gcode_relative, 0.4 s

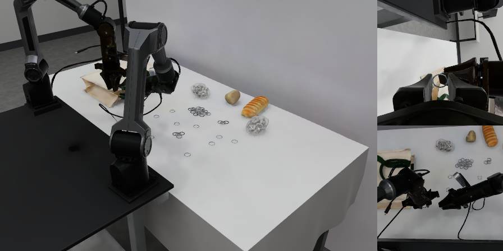R 210 71 164, -25 89 -38, 8 41 91, 21. L 216 156 144, -2 2 -100, -31 95 2, 21. Camera -383 -967 727, 56 64 -52, 75 -66 0

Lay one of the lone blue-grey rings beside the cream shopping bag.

T1 G91 G1 X0.0 Y0.0 Z0.0 A0.0 B0.0 C0.0 S16.0
T2 G91 G1 X-9.3 Y16.9 Z-74.7 A3.3 B0.3 C-1.2 S10.2
